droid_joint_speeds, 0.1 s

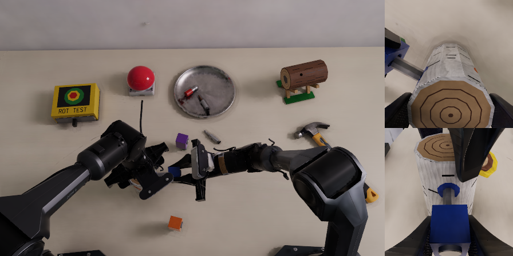R joints 23 118 -48 -76 -57 28, 240 51 82, -5 91 -41, 100 5 -1, 28. L joints -37 95 -61 -1 62 111, 233 131 115, 1 0 -100, -55 83 0, 70. Camera 1 1 876, 43 0 -90, -2 -100 0

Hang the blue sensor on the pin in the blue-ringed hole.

[0.00, 0.10, 0.00, 0.05, -0.02, -0.09, 0.83, 0.00, 0.00, 0.00, 0.00, 0.00, 0.00, 0.50]
